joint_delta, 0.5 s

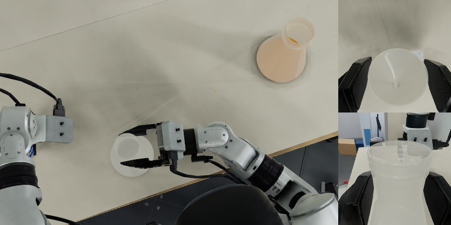R joints -18 -12 28 -9 12 11 44, 240 82 98, 27 96 -1, 96 -27 0, 46. L joints -77 57 -80 39 6 -9 -64, 347 255 23, 7 16 -99, -95 32 -1, 60. Camera 93 55 933, 21 -9 -97, -37 -93 0

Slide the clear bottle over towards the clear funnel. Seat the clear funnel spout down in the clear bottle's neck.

R500500500500500500500492 L463552531420452533423490
